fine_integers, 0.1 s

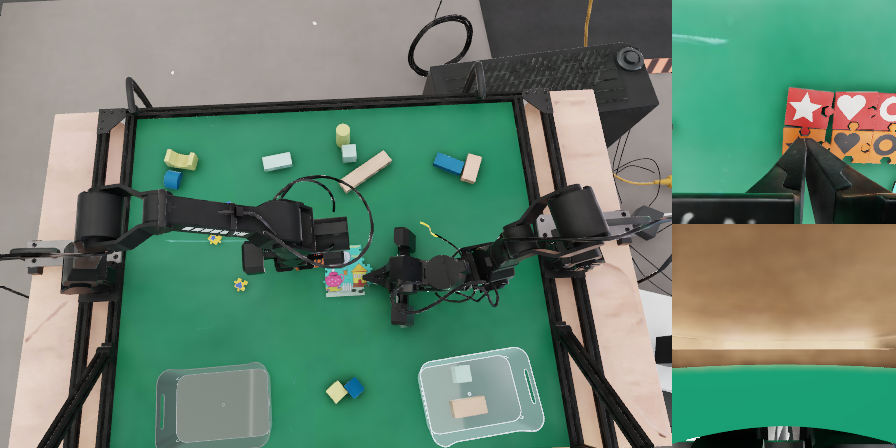R -25 -73 10, 10 90 -43, -99 12 0, 0. L 12 69 17, 0 0 -100, 6 -100 0, 0. Camera -204 -12 971, 29 0 -96, -5 -100 -1
-2476,-7336,996,-14209,15975,9005,0,1249,6860,1660,-31382,-896,66,0

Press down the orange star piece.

-2453,-7680,443,-14415,16079,8801,0,1230,6941,1255,-31392,-866,66,0
